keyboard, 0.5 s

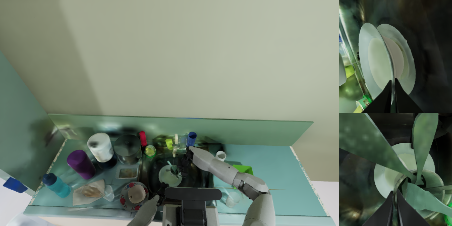R 89 1215 582, -30 93 -20, -95 -28 14, 5. L -5 1314 511, 32 64 70, -32 76 -56, 5. Camera 1305, 1 71 70, 100 -1 0

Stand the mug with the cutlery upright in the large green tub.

R> d27 r16 s15 k1 e8 l1 x5 L> r2 w1 z17
